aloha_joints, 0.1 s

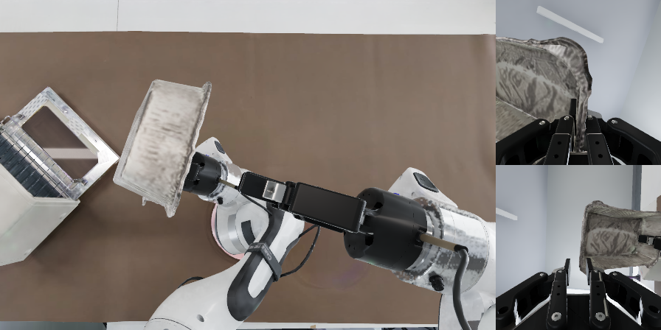R joints 24 -23 3 -125 113 132 -23, 466 -7 562, 30 95 12, 3 11 -99, 26. L joints -69 38 22 -104 105 46 -31, 525 171 397, 17 57 80, 27 75 -60, 7. Camera 451 -3 874, 11 1 -99, 0 -100 0
[-1.199, 0.665, 0.384, -1.816, 1.837, 0.799, -0.533, 0.08, 0.416, -0.406, 0.058, -2.185, 1.964, 2.298, -0.406, 0.29]

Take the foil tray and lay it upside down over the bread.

[-1.205, 0.663, 0.387, -1.811, 1.839, 0.794, -0.526, 0.08, 0.419, -0.401, 0.060, -2.180, 1.968, 2.307, -0.415, 0.29]
